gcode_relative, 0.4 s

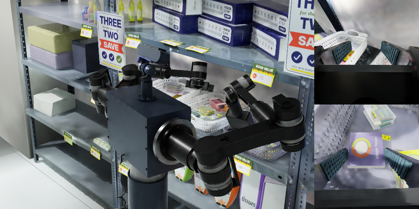R 527 -41 29, 58 25 -77, 40 -91 0, 78. L 615 423 108, 59 72 -37, 73 -67 -13, 71. Base. Camera -709 -1290 869, 49 79 -37, 85 -53 0

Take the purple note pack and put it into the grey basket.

T1 G91 G1 X0.0 Y0.1 Z-3.6 A0.0 B0.2 C0.0 S84.4
T2 G91 G1 X6.4 Y85.8 Z-3.7 A-4.7 B-3.9 C24.3 S72.7
